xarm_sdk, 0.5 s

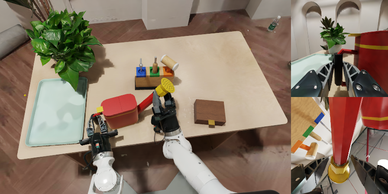R 467 -31 171, 79 22 57, -57 59 57, 60. L 417 244 82, 98 20 0, 20 -98 0, 19. Camera 93 63 817, 48 -4 -88, -8 -100 0
right.set_servo_cartesian([467.1, -30.5, 171.4, 44.9, 36.5, 74.6])
right.set_gripper_position(625)
left.set_servo_cartesian([417.2, 244.3, 81.8, 38.0, -90.0, 153.8])
left.set_gripper_position(197)

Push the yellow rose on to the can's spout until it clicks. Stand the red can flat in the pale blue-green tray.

right.set_servo_cartesian([442.9, -46.3, 170.3, 44.6, 36.4, 74.8])
right.set_gripper_position(660)
left.set_servo_cartesian([417.2, 246.2, 81.8, 75.3, -90.0, 116.8])
left.set_gripper_position(0)
